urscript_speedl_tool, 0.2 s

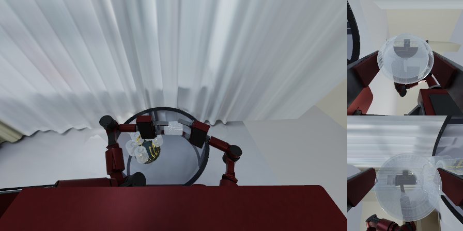R 34 521 391, -87 0 50, 0 100 0, 92. L -42 524 385, 100 1 0, 1 -100 1, 71. Base. Head 0 48. Camera 858, 0 74 67, 100 1 0

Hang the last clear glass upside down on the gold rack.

speedl(in_tool([0.095, 0.001, -0.154, 0.01, -0.01, 0.02]), a=5) # right
rq_move(0) # right
speedl(in_tool([0.003, 0.000, -0.008, 0.04, 0.02, 0.00]), a=5) # left
rq_move(104) # left
set_base([0.000, 0.000, 0.00])
set_head([0.00, 0.00])
